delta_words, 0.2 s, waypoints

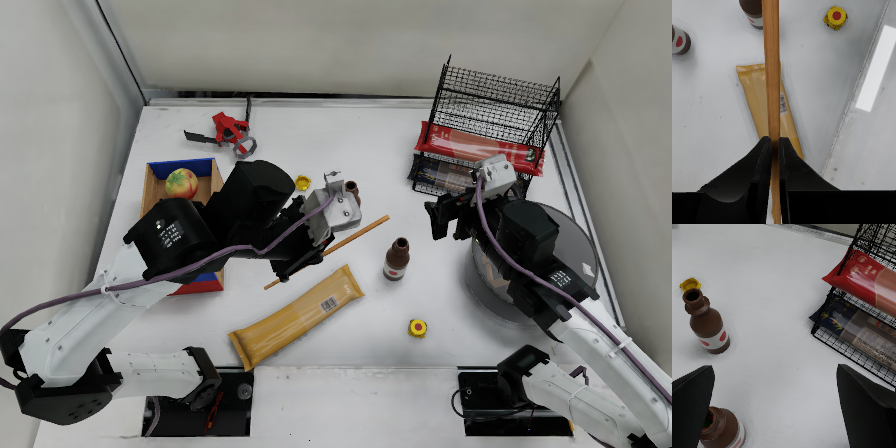R 208 688 442, -36 20 91, 93 -1 37, 79. L -25 630 301, 69 67 28, 34 4 -94, 6. Camera 951, 1 87 49, 100 -1 0

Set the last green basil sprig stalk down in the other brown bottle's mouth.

R right 2 down 1 near 1 cw 1 open 1 L right 2 down 47 near 22 tipnear 6 cw 2 tipleft 11 close 6
